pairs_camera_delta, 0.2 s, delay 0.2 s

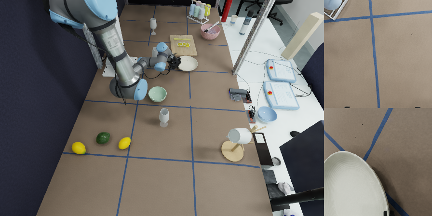R 136 -354 1442, 46 26 85, -73 66 19, 5. L 110 -1115 1720, -8 56 83, -16 81 -56, 88. Camera 1004, 1 -57 -82

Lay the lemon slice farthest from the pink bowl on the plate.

R: position x=-6 y=-4 z=-10 grip=+22
